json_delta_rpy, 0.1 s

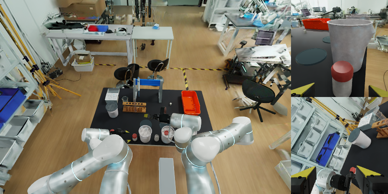R 548 61 327, 29 92 -25, 41 -36 -84, 61. L 504 219 69, 25 -83 -50, -96 -28 0, 70. Camera -98 51 1269, 67 2 -75, 4 -100 0

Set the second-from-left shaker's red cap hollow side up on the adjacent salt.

{"right": {"position": {"x": 0.4, "y": 1.3, "z": 0.8}, "rotation": {"roll": 1.1, "pitch": 1.6, "yaw": -0.4}, "grip": 0.71}, "left": {"position": {"x": 0.2, "y": -6.5, "z": -5.4}, "rotation": {"roll": -0.1, "pitch": 0.0, "yaw": -0.1}}}
